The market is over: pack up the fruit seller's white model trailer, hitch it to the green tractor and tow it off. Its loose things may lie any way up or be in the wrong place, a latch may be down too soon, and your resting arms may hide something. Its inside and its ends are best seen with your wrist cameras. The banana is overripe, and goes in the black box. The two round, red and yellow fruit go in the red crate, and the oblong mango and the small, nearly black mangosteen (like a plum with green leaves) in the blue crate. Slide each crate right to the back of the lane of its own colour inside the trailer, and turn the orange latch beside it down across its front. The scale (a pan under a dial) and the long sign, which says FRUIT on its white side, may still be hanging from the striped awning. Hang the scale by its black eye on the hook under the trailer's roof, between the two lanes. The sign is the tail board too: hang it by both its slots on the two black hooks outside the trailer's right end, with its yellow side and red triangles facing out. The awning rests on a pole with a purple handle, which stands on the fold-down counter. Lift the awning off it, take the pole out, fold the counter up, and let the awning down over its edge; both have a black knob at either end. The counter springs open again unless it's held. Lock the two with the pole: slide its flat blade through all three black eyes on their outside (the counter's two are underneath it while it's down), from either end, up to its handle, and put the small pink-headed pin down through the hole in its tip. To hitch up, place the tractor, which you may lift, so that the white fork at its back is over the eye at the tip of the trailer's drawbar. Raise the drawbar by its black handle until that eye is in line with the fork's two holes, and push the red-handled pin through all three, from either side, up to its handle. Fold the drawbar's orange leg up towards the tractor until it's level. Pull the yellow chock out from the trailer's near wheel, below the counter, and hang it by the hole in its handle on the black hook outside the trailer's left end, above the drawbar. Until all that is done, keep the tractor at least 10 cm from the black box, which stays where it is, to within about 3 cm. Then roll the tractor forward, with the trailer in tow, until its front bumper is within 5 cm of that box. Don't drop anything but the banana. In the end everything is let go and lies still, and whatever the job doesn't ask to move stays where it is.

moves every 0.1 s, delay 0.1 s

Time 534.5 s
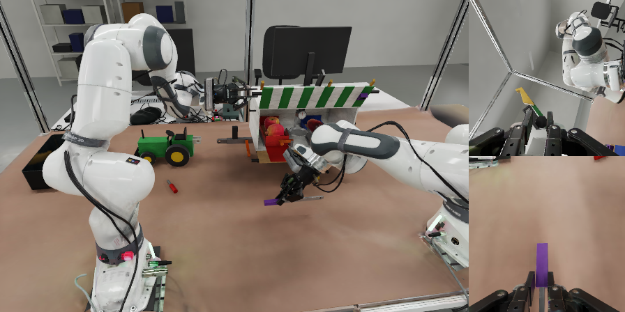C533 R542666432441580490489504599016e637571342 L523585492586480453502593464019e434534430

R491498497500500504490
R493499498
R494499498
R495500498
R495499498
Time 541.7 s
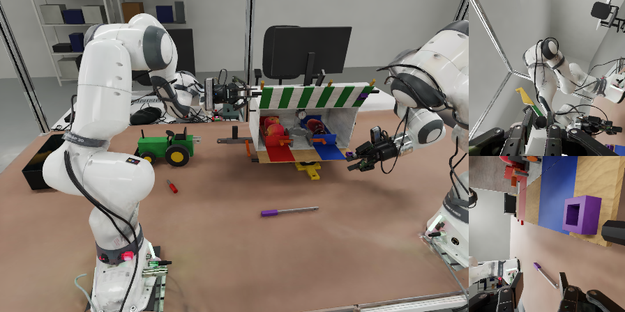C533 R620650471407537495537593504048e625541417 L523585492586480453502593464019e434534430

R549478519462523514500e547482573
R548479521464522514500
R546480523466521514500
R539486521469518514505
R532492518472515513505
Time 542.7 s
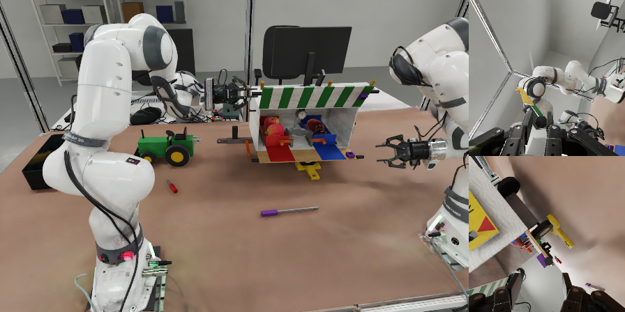C533 R652650488405522522505580440053e646542455 L523585492586480453502593464019e434534430

R497510498495497503500
R496504497497498503500
R494500496498498503500
R494498497498499503500
R494498497498499503500
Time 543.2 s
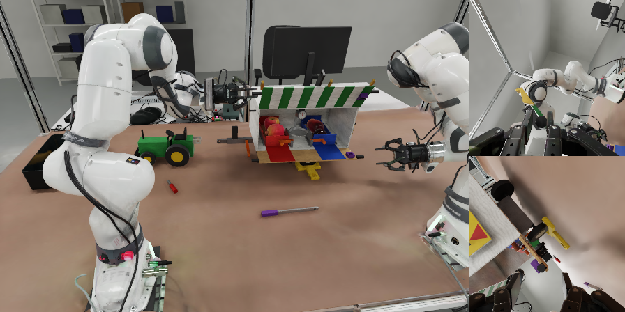C533 R652653488405522520505578438053e648545459 L523585492586480453502593464019e434534430

R495497497498499503500
R495497497498499503500
R495497497498499503500
R495497497498499503500
R495497497498499503500
R495499497498499502500
R497500498
R498501499
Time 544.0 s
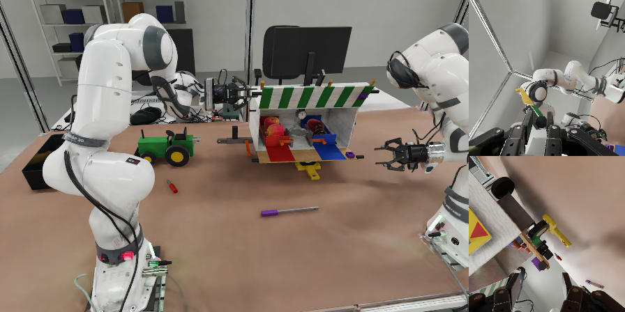C533 R651653487404521520504578437053e648546459 L523585492586480453502593464019e434534430

hold
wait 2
R491501502
R484503503
R477504505
R473505506
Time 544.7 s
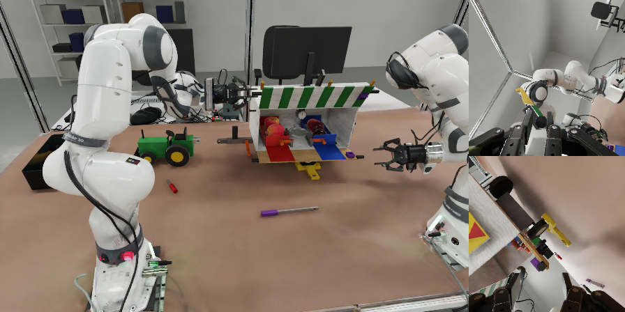C533 R649653488404520519503577437053e646546459 L523585492586480453502593464019e434534430

R471505506
R471506506
R473505506
R474504506
R482501505
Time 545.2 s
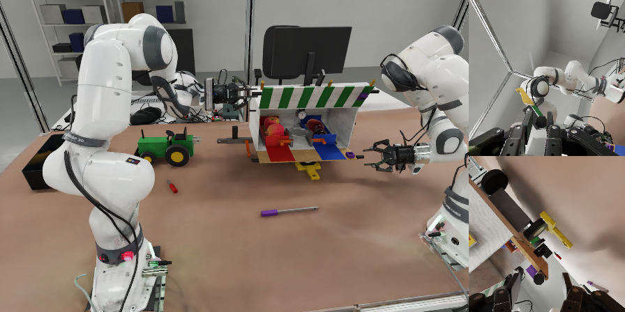C533 R639656490404520517505577436053e641547455 L523585492586480453502593464019e434534430

R488498504
R494496504
R496495505501503500500
R496494505501503500500
R496494505501503500500
R496494505501503500500
R496494505501503500500
R496494505501503500500
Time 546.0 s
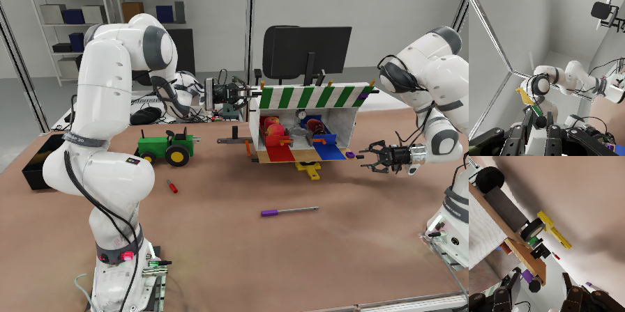C533 R637657490404521516506577436053e640547454 L523585492586480453502593464019e434534430

R496493504501503501500
R495492503
R495493501
R496495500
R497496499
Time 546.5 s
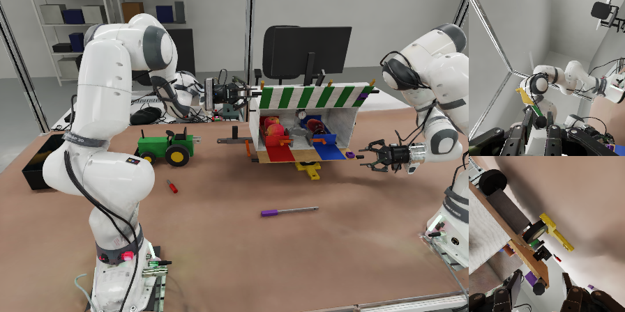C533 R637656491404521518505577437053e641545453 L523585492586480453502593464019e434534430

R498497499
R498497499
R498497500
R498497500
R498497500
R498497500
R498497500
R498497500
R498497500
R499497500
hold
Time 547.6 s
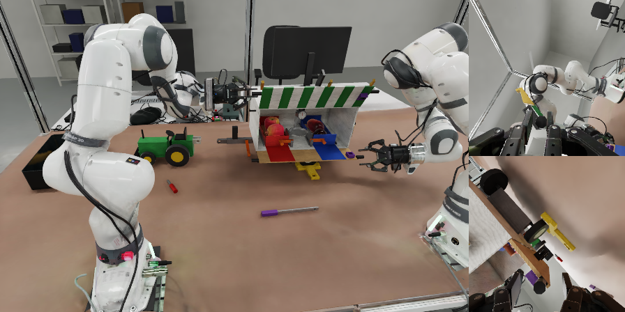C533 R636656491404520519504577437053e641544453 L523585492586480453502593464019e434534430

hold
hold
hold
hold
R501501500500500500463
R501501500500500500463
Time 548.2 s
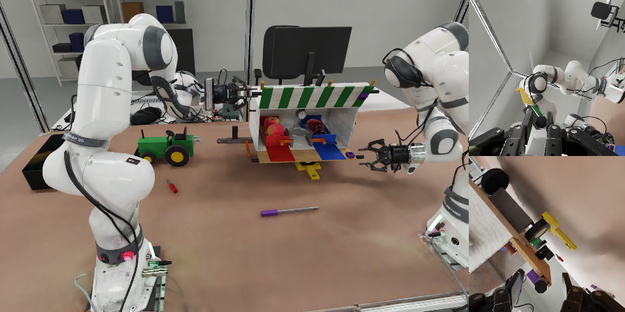C533 R636655491404520519503577437052e642543453 L523585492586480453502593464019e434534430

R501501500500500500465
R501501500500500500479
R501501500500500500494
hold
hold
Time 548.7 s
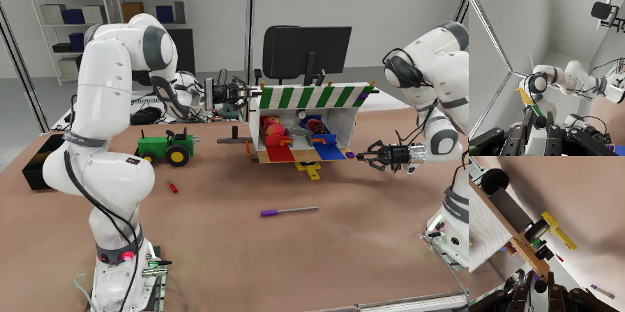C533 R636655491404520519503577437017e642543452 L523585492586480453502593464019e434534430

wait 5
R501493501494500499500 L500504495506500500500
R501486502488500499500 L501508489513500501500
R500477504481499498500 L501513483519501502500
R498469505477498498500 L502517478523501505500
R496464509475498498500 L501517479521500506500
R496462514475499499500 L501516482518500506500
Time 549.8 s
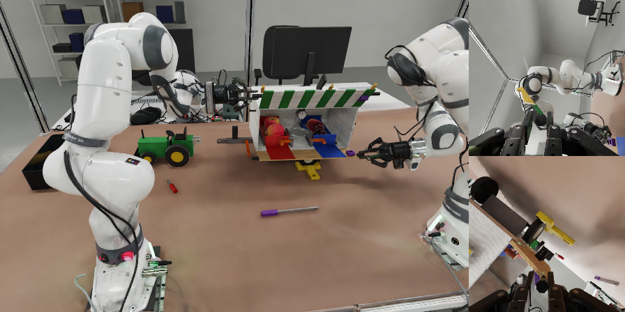C533 R637651491404526514504561421016e642539447 L524587489585487449505598482019e435533429

R496466516479499499500 L500516482516499506500
R496471517483498499500 L499517482515499506500
R497479515488498499500 L499519482517499506500
R497485513491497499500 L499520481518499506500
R498487513489497498500 L498519483516500506500
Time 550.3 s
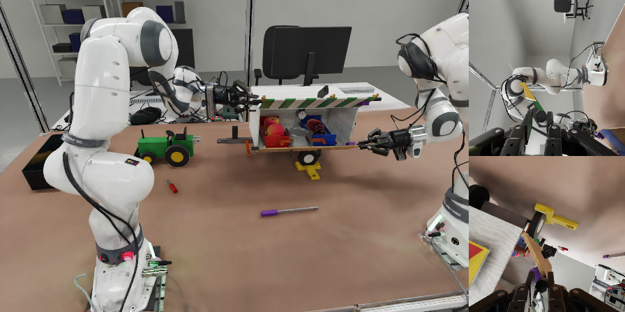C533 R636643496404526510502543410016e643533441 L525591486586497449504600501019e435530426

R498486514486497497500 L498516485514500506500
R498484520481496496500 L497517485515500505500
R498482525477496496500 L497520485518500505500
R498485528475496496500 L497520486518499505500
R499488529475496496500 L497519486517499506500
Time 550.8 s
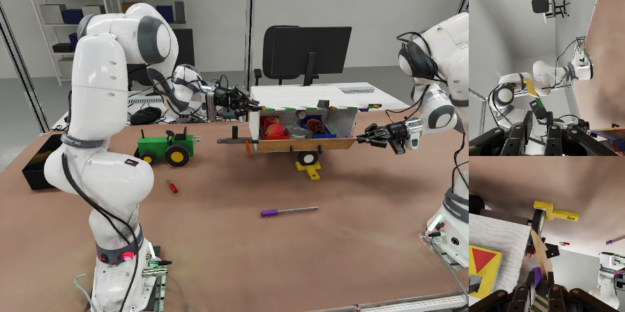C533 R636638503404528504501520402016e644533441 L525597484586508450503598519019e435528422

R499493524478495496500 L496517487515500506500
R500497518481495496500 L496515488514500505500
R501500509487494497500 L495520488519500505500
R502502502492494497500 L495525489524500506500
R502501502495496497500 L495531490530500506500
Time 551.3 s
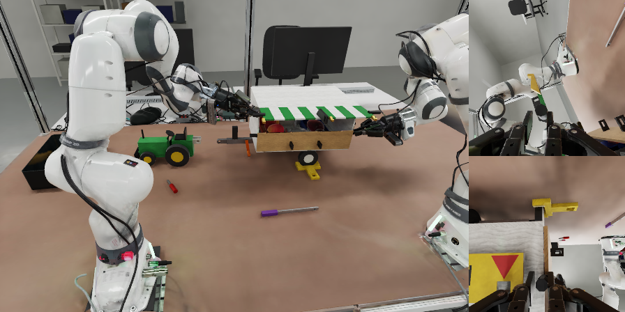C533 R635636510404528498502500400016e647534445 L525603483587519454501592539019e435525419

R502501502497496497500 L495533491533501507500
R502501502497496497500 L494532492533501507500
R502501502498496497500 L493531494532501507500
R502501502498496497500 L492528495527501507500
R502501502498496497500 L491524495522501506500
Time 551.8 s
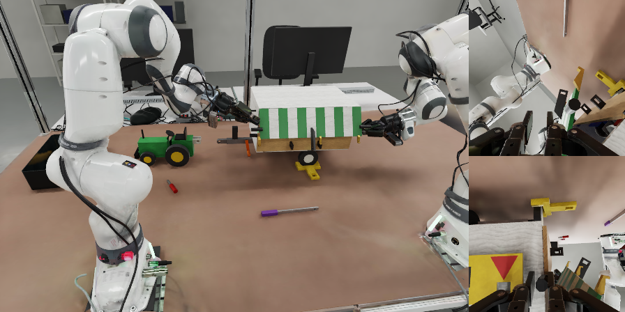C533 R635636510404528498502499400016e647534445 L526613486587536467497571571019e435522414

R502501502498496497500 L491517493514502505500
R502501502498496497500 L492512492509502505500
R502501502498496497500 L494508492505501505500
R502501502499497497500 L494507492504501505500
R502501502 L495507491504501504500
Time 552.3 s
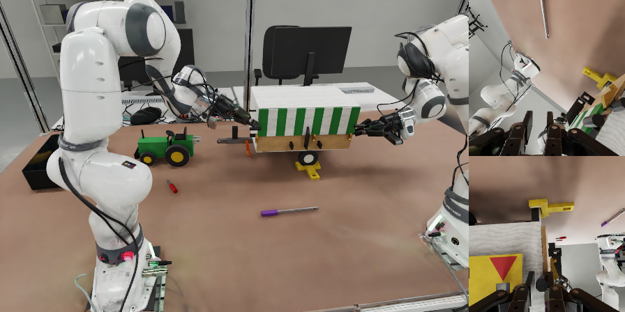C533 R635636510405530494505498400016e646535446 L525615486587540470497564577019e435521412

R502501502 L495507490504501504500
R502501502 L495507490503501504500
R502501502 L495507491503501505500
R502501502 L495507491503501504500
R502501502 L495506491503501504500
R502501502 L495506491503501504500
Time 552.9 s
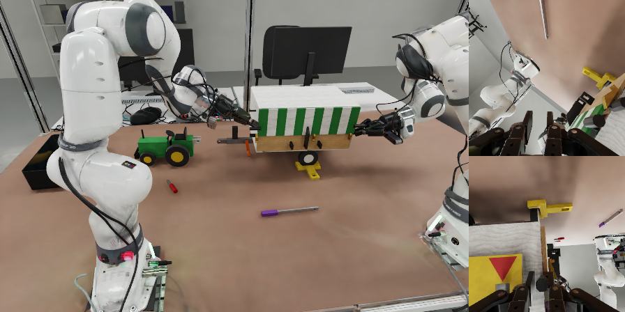C533 R635636510405530494506497400016e645535446 L525616486587540470497563577019e435521412

R502501502 L495506491503501504500
R502501502 L495506491503501504500
R502501502 L495506491503501504500
R502501502 L495506491503501504500
R502501502 L495504493502501503500
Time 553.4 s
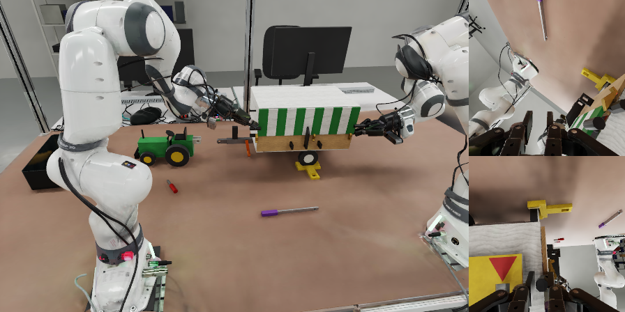C533 R635636510405531493506497400016e645536446 L525617485586543471496562578019e435521411

R502501502 L496502496
R502501502 L497501498
R502501502 L497507504506501502500
R502501502 L498512509513501502500
R502501502 L498516514520500502500
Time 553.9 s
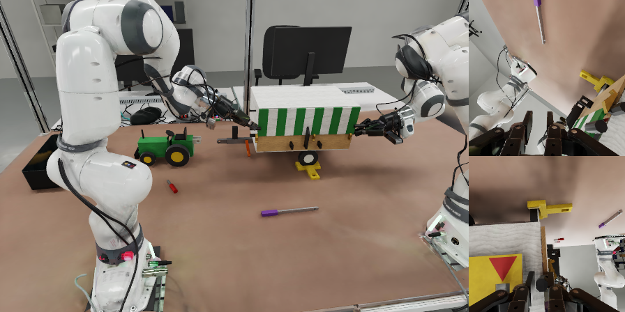C533 R635636510405531493506497400016e645536446 L524618485585545473495557582019e435520409

R502501502 L498518517524500503500
R502501502 L499515518524500502500
R502501502 L501511518523499501500
R502501502 L502507517520499500500
R502501502 L501506516518499500500
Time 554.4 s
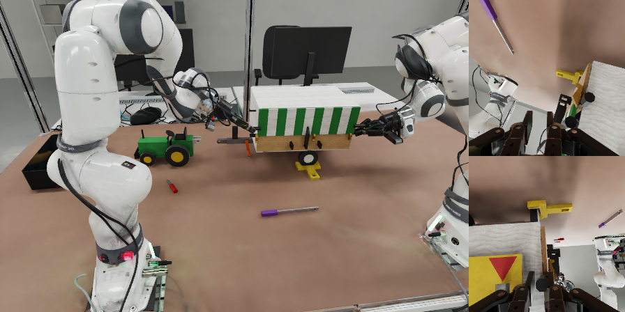C533 R635636510405531493506497400016e645536446 L523625492583555488495529596019e435519408

R502501502 L501504516516499499500
R502501502 L501503519516498499500
R502501502 L500503523515497500500
R502501502 L500503527515497500500
R501501502 L499502527511496500500
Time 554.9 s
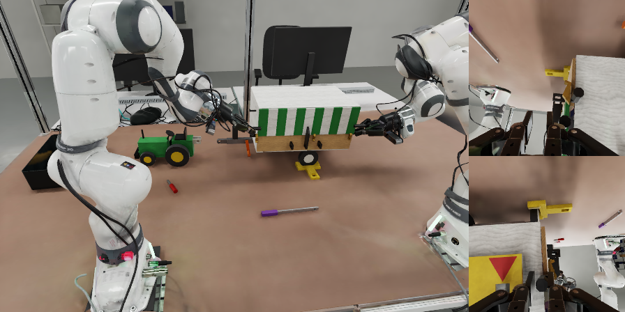C533 R635636510405531493506497400016e645536446 L523626492583556495498511599018e435519406

R501501502 L499501527507495500500
R500501502 L499500526504495500500
R500501502 L498500526503494500500
R500501502 L498500525503494499500
R499501502 L498500525503494499500
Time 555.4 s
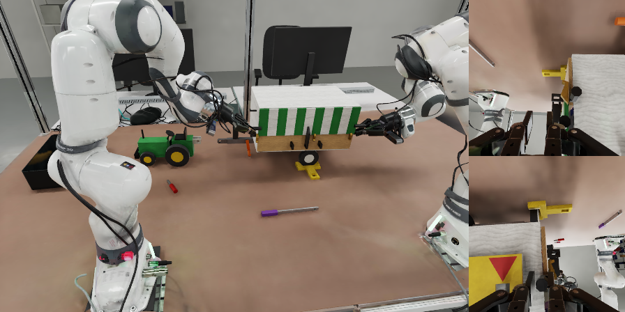C533 R636636510405531494506497400017e645536446 L524626493583556497499507600018e435518405

R499501502 L498500525503495499500
R499501502 L498500525503495500500
R499501502 L498500525502495500500
R499501502 L498500525502495500500
R499501502 L498500525502495500500
R499501502 L498500525502495500500
R499501502 L498500525502495500500
R499501502 L500500500500500500500
R499501502
R499501502
R499501502
R499501502
R499501502
R499501502
R499501502
R499501502
R499501502 L492495498
R499501502 L485489496
R499501502 L477484494
R499501502 L471481491
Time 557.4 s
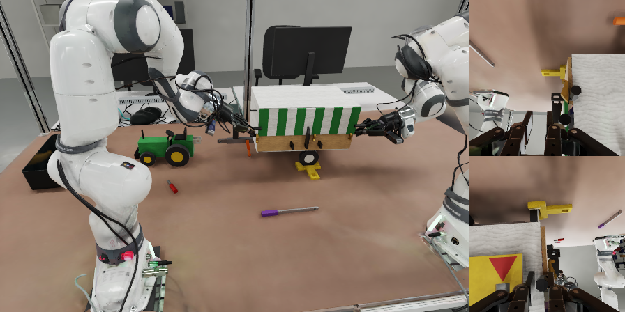C533 R636636510405531494506497400017e645536446 L522625493583556498499505600018e434517403

R499501502 L466477487
R499501502 L464476483496499499500
R499501502 L471483484491496499500
R499501502 L479490486487493498500
R499501502 L489501489479488497500
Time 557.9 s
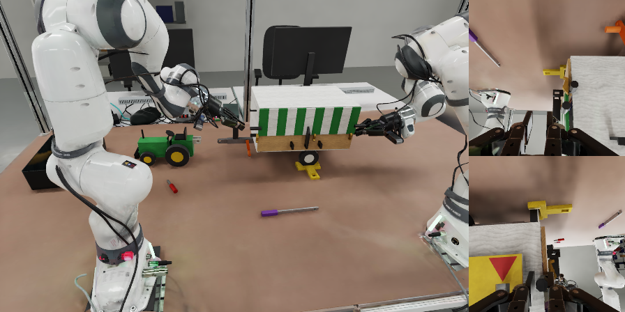C533 R636636510405531494506497400017e645536446 L510618490583556499495508600018e429515396

R499501502 L494510491473483497500
R499501502 L497517493467479496505
R499501502 L498519495465476494505
R499501502 L498523495463474494507
R499501502 L498527496463474494500
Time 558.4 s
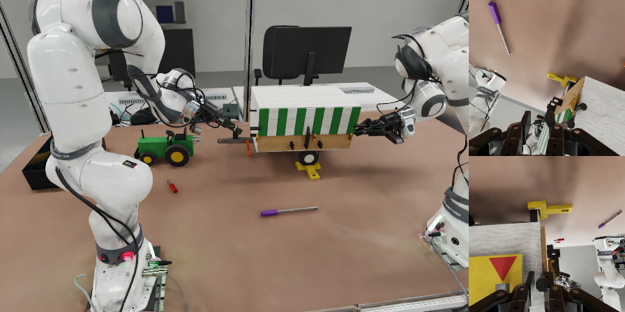C533 R636636510405531493506497400017e645536446 L508623485584554499473543586023e429514395

R499501502 L498530495462474494505
R499501502 L498532495462473495500
R499501502 L498533493462473495506
R499501502 L498534490462473495500
R499501502 L500534487462474495505
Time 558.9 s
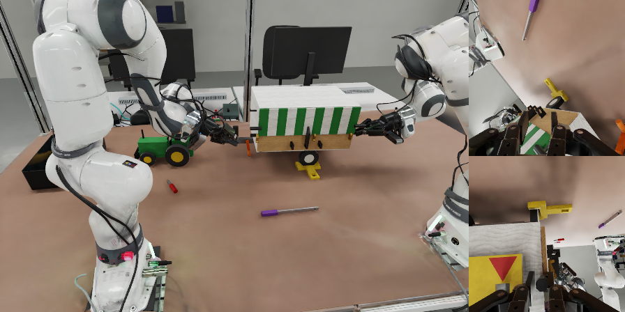C533 R636636510405531493506497400017e645536446 L507634480587550503454576545032e430515398

R499501502 L502534484462474495500
R499501502 L504533482462474495505
R499501502 L505533480462474494500
R499501502 L506533477462475494506
R499501502 L507533475462475494500
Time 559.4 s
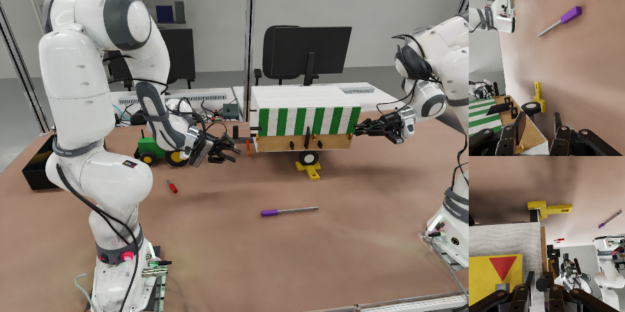C533 R636636510405531493506497400017e645536446 L506646471587548508453588491037e432516401

R499501502 L509533472462475494506
R499501502 L511532470462475494500
R499501502 L513530467461476494506
R499501502 L515529466461476494500
R499501502 L516526465462477493506
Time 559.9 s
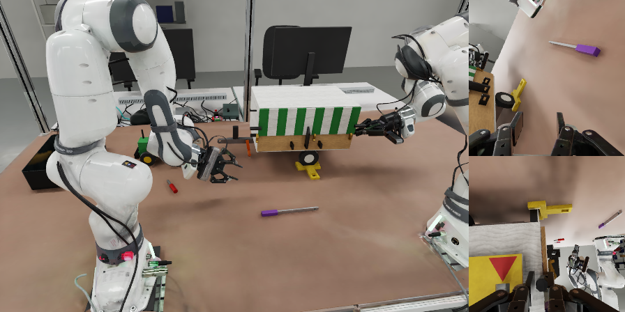C533 R636636510405531493506497400017e645536446 L509657458587548512469573439046e435518404

R499501502 L518525464462477493500
R499501502 L518522467466479493500
R499501502 L518518470469481493500
R499501502 L516513478476485494500
R499501502 L514509483481488494500
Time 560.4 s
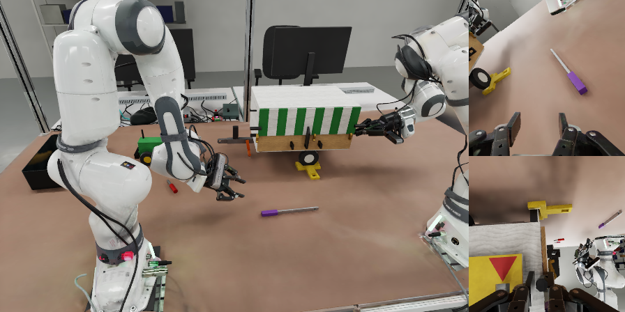C533 R636636510405531493506497400017e645536446 L513665445586549514490543411049e439519406

R499501502 L513505489485490495500
R499501502 L512504492488492495500
R499501502 L513503491488492495500
R499501502 L513504489487491495500
R499501502 L514504488487492495505e501506512
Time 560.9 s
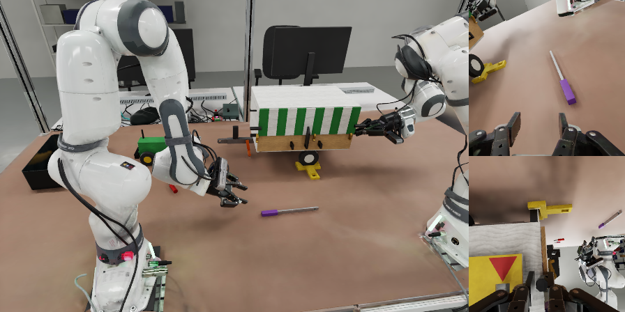C533 R636636510405531493506497400017e645536446 L515667440586549515499531405049e440520407

R499501502 L514504488488492495505e496507516
R499501502 L512504491488492495505
R499501502 L509505494488491495500
R499501502 L511506491485489495500
R499501502 L514507486482488494500
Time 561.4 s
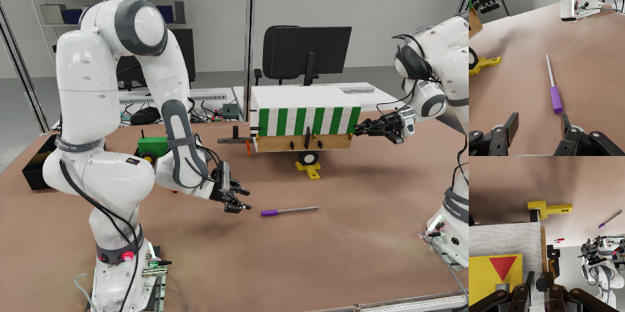C533 R636636510405531493506497400017e645536446 L517668434586549514505519402054e438521411

R499501502 L517506484482488494500
R499501502 L517505486482488494500
R499501502 L515503493487491495500e481518532
R499501502 L513500499491494495500
R499501502 L511498505495495496500
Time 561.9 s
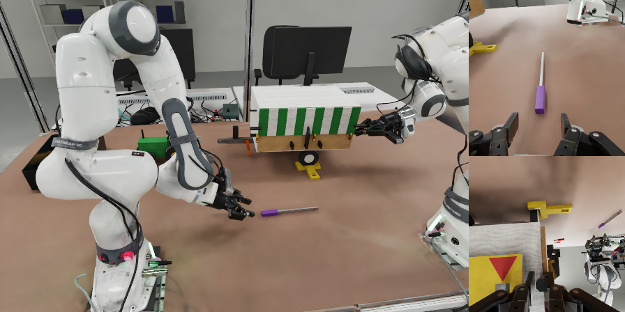C533 R636636510405531493506497400017e645536446 L519671427586549514514502401054e432525419

R499501502 L511497508497496496500
R499501502 L512496507498497497500
R499501502 L512496507498497497500
R499501502 L512496507498497497500
R499501502 L512496508498497497500
R499501502 L511496508498497497500
R499501502 L511496508498497497500
R499501502 L511496508498497497500
R499501502 L512496508498497497500
R499501502 L512496508498497497500
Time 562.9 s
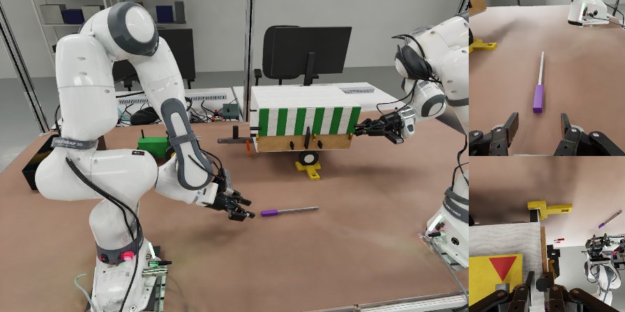C533 R636636510405531493506497400017e645536446 L519671427586549514515501401054e431526420

R499501502 L510497507498497497500
R499501502 L508498506498497497500
R499501502 L508498506498497498500
R499501502 L508498506498497498500
R499501502 L508498506499497498500
R499501502 L508498505499498498500
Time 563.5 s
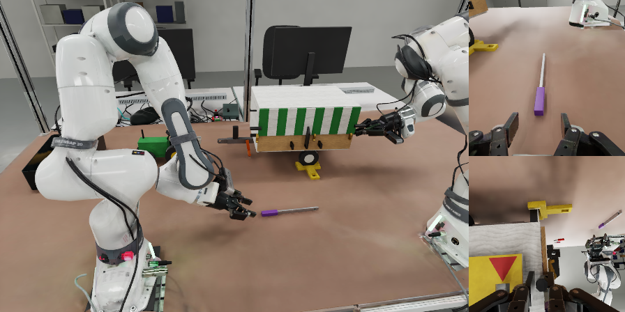C533 R636636510405531493506497400017e645536446 L520671427586548514516501401054e431526421

R499501502 L508498505499498498500
R499501502 L508498505499498498500
R499501502 L508498505499498498500
R499501502 L508498505499498498500
R499501502 L508498505499498498500
R499501502 L507498504499498498500
R499501502 L505499503
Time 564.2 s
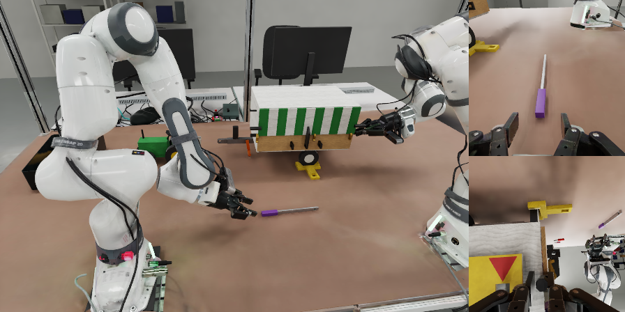C533 R636636510405531493506497400017e645536446 L521670428587548515517500401054e431526421

R499501502 L502500502
R499501502
R499501502
R499501502
R499501502
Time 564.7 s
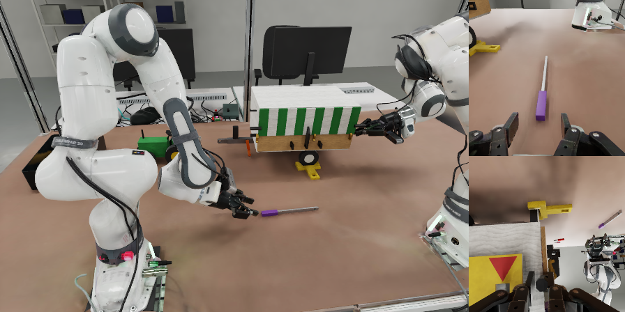C533 R636636510405531493506497400017e645536446 L522670429587547515518499402054e430528423

R499501502
R499501502 L509503503500501499500
R499501502 L519507506
R499501502 L527512508500502499500e493529536
R499501502 L531517507e492537543
R499501502 L532521505
R499501502 L532521504
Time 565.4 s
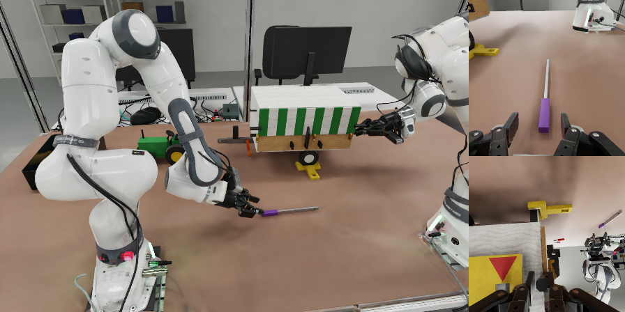C533 R636636510405531493506497400017e645536446 L529672432588546515517500401054e429534430

R499501502 L529520502e496541538
R499501502 L525520501e498538532
R499501502 L517515500
R499501502 L510510499
R499501502 L504505498
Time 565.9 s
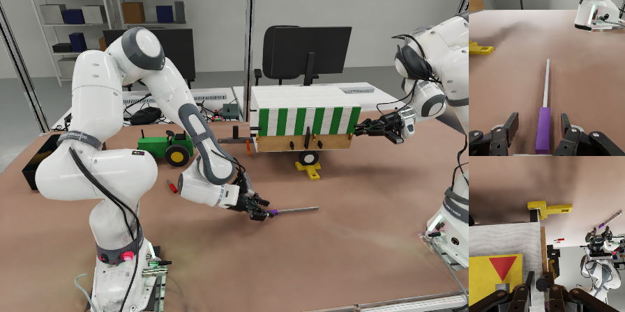C533 R636636510405531493506497400017e645536446 L538678433588545515517499401054e428545441

R499501502 L500502498
R499501502 L499501498
R499501502 L498501498501502502500
R499501502 L498501498501502502500
R499501502 L499501498
R499501502
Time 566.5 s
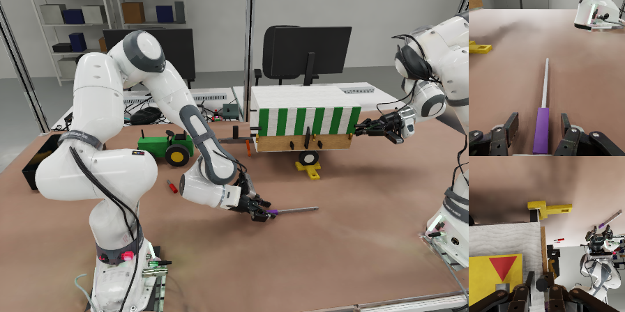C533 R636636510405531493506497400017e645536446 L538678433588545514517498401054e428547442

R499501502 L499500498
R499501502 L499500498
R499501502 L499500498
R499501502 L499500498
R499501502 L499500498
R499501502 L499500498
R499501502
R499501502
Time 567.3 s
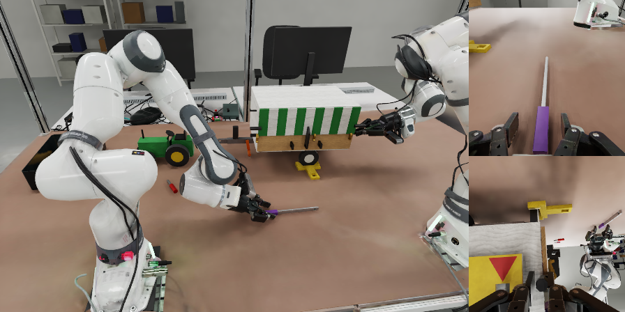C533 R636636510405531493506497400017e645536446 L538679432588546514516499401054e428547442

R499501502
R499501502 L500498499501501500460
R499501502 L500498499501501500460
R499501502 L500498499501500500460
R499501502 L500499499500500500462
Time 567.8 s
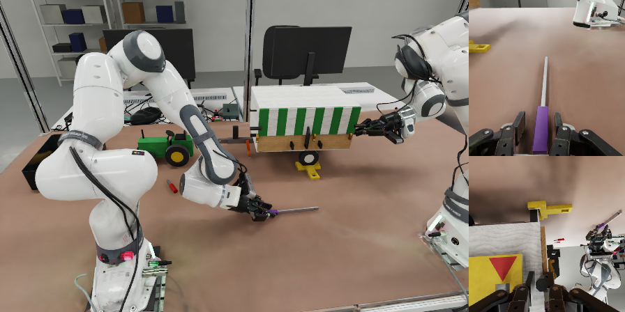C533 R636636510405531493506497400017e645536446 L538679432588546514516499401023e428547442

R499501502 L500499499500500500476
R499501502 L500499500500500500484
R499501502 L500499500500500500484
R499501502 L500499500500500500484
R499501502
R499501502
R499501502
R499501502
R499501502 L500488500
R499501502 L499478500
R499501502 L499466500
R499501502 L496458500e477470477
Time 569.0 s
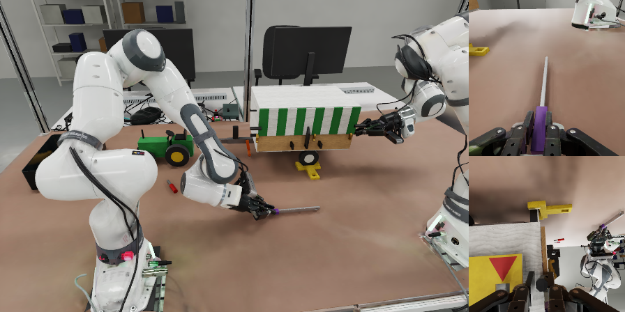C533 R636636510405531493506497400017e645536446 L540675432588546513515500401016e427544440

R499501502 L492460500e472474478
R499501502 L489466501
R499501502 L488480503
R499501502 L490490502
R499501502 L493495501
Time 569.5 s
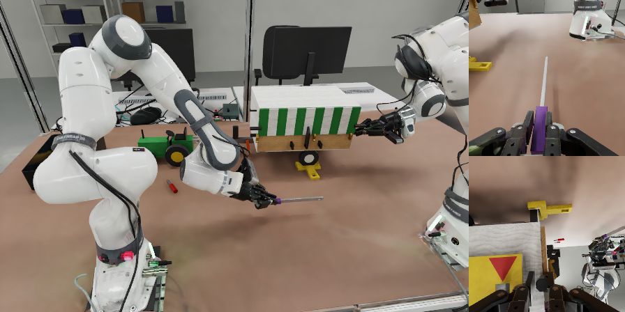C533 R636636510405531493506497400017e645536446 L539664432588547513514500401016e422538435

R499501502 L496496501
R499501502 L497496501
R499501502 L497496502
R499501502 L497496502
R499501502 L497496502
R499501502 L497496502
R499501502 L497496502
R499501502 L497496502
R499501502 L498497502
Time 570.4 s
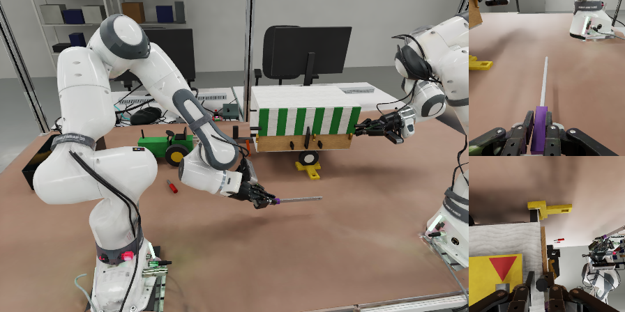C533 R636636510405531493506497400017e645536446 L538664432588547513515499401016e421537435

R499501502 L498498502
R499501502 L500498501
R499501502
R499501502 L501499501
R499501502
R499501502
R499501502
R499501502
R499501502
R499501502
R499501502
R499501502
